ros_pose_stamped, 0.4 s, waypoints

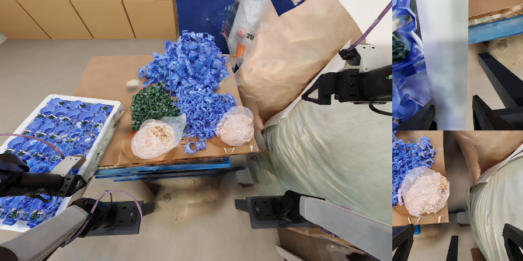R 278 -353 309, 50 1 -87, 0 -100 -2, 90. L 105 441 45, 8 0 -100, -16 -99 -1, 32. Camera 51 3 556, 47 -3 -88, -3 -100 1
right_pose: {position: {x: 0.2780, y: -0.3526, z: 0.3091}, orientation: {x: -0.966, y: 0.004, z: -0.257, w: 0.009}}
right_gripper: {position: 0.0896}
left_pose: {position: {x: 0.1045, y: 0.4408, z: 0.0447}, orientation: {x: -0.996, y: 0.082, z: -0.040, w: 0.001}}
left_gripper: {position: 0.0319}

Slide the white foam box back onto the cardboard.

left_pose: {position: {x: 0.1063, y: 0.4405, z: 0.0459}, orientation: {x: -0.995, y: 0.086, z: -0.041, w: -0.002}}
left_gripper: {position: 0.0000}
